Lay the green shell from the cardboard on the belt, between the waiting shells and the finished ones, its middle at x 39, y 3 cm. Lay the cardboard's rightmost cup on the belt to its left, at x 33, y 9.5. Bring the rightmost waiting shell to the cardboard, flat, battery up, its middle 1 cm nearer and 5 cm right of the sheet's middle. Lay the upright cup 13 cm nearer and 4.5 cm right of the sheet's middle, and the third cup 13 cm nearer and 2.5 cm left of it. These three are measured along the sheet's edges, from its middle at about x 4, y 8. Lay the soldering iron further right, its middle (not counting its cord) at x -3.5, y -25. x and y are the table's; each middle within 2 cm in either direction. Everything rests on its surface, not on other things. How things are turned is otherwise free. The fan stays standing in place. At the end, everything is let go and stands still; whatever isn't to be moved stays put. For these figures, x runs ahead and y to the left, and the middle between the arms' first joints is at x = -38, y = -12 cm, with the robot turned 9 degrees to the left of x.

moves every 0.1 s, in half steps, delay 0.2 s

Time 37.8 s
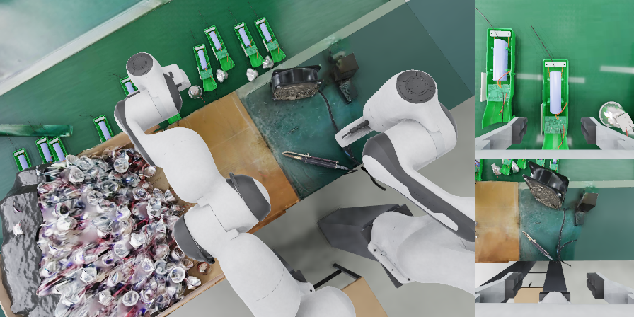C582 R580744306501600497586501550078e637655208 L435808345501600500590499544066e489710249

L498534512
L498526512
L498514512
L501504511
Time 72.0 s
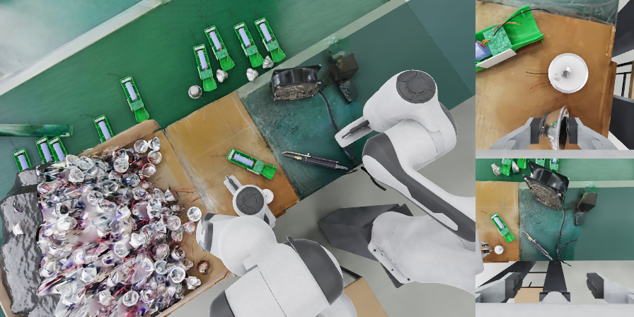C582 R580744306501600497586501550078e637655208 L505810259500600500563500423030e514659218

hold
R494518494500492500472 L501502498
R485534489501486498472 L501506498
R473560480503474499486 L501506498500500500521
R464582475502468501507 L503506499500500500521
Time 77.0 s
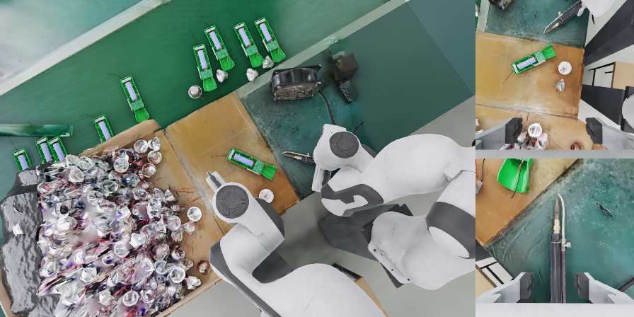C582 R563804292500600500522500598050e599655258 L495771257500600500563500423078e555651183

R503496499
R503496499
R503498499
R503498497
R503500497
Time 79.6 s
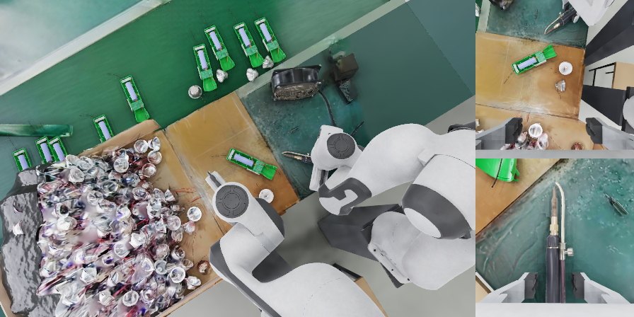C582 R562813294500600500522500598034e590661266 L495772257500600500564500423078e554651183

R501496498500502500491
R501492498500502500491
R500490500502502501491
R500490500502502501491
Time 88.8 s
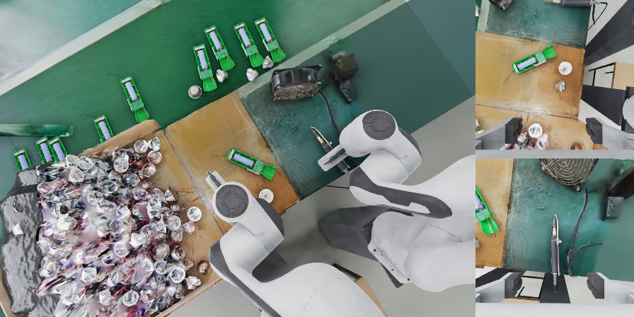C582 R576780298500600499580500560079e631649235 L495772257500600500563500423078e554651183

hold
hold
hold
hold
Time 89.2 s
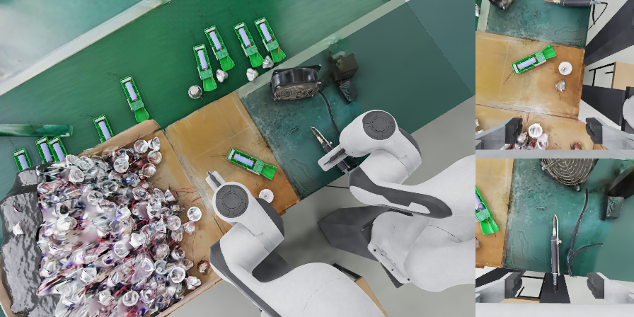C582 R576780298500600499580500560079e631649235 L495772257500600500564500423078e554651183

hold
hold
hold
hold
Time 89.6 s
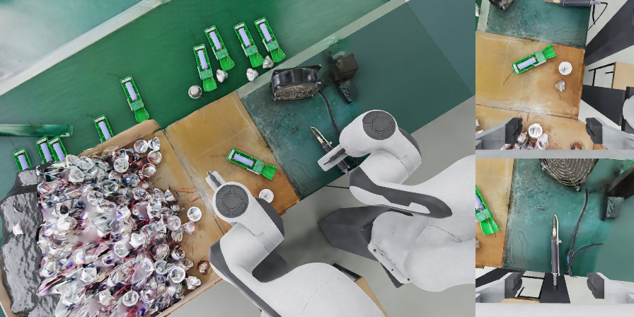C582 R576780299500600500580500560079e631649235 L495772257500600500564500423078e554651183

done
